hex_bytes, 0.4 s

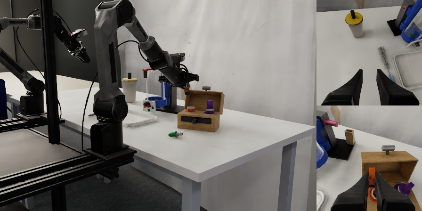R 111 187 1294, 48 51 71, 86 -11 -50, 10. L -340 101 1543, 52 74 42, 59 3 -80, 25. Camera 349, 0 20 98, 100 0 0

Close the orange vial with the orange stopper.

7438658417C87E68D7FFF800800800800800800BD6
